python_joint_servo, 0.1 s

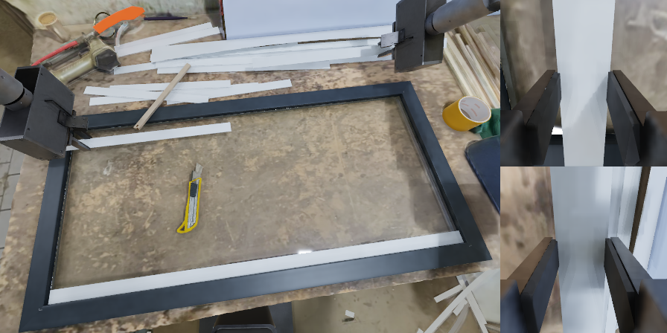R joints 154 -75 -106 -43 25 74 -98, 759 -379 76, 52 5 -85, 85 11 52, 23. L joints -121 -75 127 -98 -32 113 42, 499 374 52, -1 0 -100, -99 -12 1, 23. Camera 267 -10 525, 33 -1 -94, -1 -100 1
right.servo_j([2.690, -1.305, -1.851, -0.750, 0.441, 1.288, -1.702])
right.gripper.move(0.023)
left.servo_j([-2.107, -1.306, 2.210, -1.710, -0.561, 1.977, 0.727])
left.gripper.move(0.023)

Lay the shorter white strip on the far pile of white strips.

right.servo_j([2.747, -1.321, -1.842, -0.568, 0.447, 1.155, -1.745])
right.gripper.move(0.013)
left.servo_j([-2.111, -1.304, 2.204, -1.721, -0.565, 1.979, 0.728])
left.gripper.move(0.015)
